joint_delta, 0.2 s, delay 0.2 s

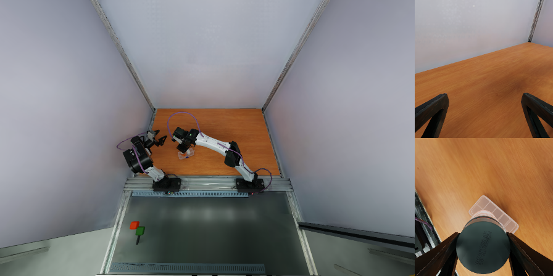R joints 65 131 129 -63 -2 4, 226 189 165, 14 40 -90, 88 -47 -8, 50. L joints 38 94 29 45 75 17, 343 364 162, 78 -62 -9, -62 -79 2, 82. Camera -162 6 967, 50 0 -86, 0 -100 0

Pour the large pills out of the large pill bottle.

R419350279666414656458 L483492494489506509499
